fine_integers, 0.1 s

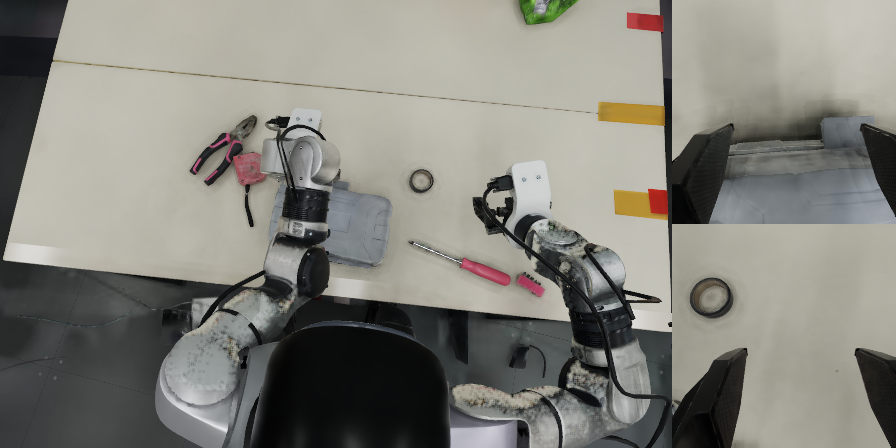R 312 -213 99, 60 20 -77, 30 -95 -1, 60. L 333 81 50, 25 -14 -96, -1 -99 14, 70. Camera 96 16 755, 21 2 -98, 14 -99 1
31179,-21258,9929,-28261,-4354,-10094,5977,33279,8144,5024,29729,56,3770,7023

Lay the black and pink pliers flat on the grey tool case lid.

31168,-21239,9903,-28251,-4365,-10088,6038,34109,11002,6788,29477,-843,5202,6994
